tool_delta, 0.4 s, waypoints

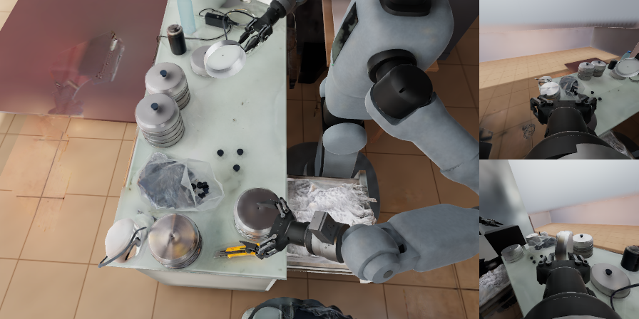R 8 845 887, -68 33 -65, -63 17 75, 44. L 17 764 223, -75 57 35, 43 1 90, 102. Camera 1059, 0 89 46, 100 0 0

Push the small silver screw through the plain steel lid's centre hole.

R500500500500500500456 L560544635489508527500
